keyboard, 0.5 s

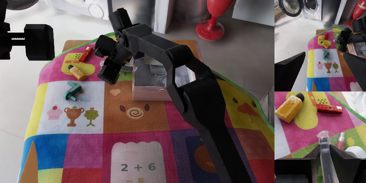R -94 551 576, -44 80 40, 36 -25 90, 16. L -242 293 362, 0 66 75, 100 0 0, 86. Camera 572, 0 78 63, 100 0 0

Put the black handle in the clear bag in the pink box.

R> r23 i1 j1 x16
